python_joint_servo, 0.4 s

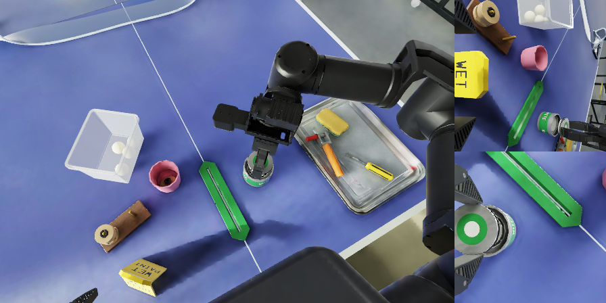R joints -79 -53 80 -103 -155 84 -70, 354 -206 104, -2 1 -100, 72 -70 -2, 72. L joints -19 126 -93 -146 41 -33 7, 209 223 137, 58 -59 -55, -71 -70 0, 105. Camera 145 5 756, 39 -20 -90, -45 -89 0
right.servo_j([-1.385, -0.929, 1.404, -1.804, -2.699, 1.460, -1.225])
right.gripper.move(0.072)
left.servo_j([-0.338, 2.199, -1.618, -2.552, 0.712, -0.581, 0.115])
left.gripper.move(0.105)

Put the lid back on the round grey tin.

right.servo_j([-1.371, -0.931, 1.395, -1.806, -2.672, 1.458, -1.215])
right.gripper.move(0.057)
left.gripper.move(0.104)
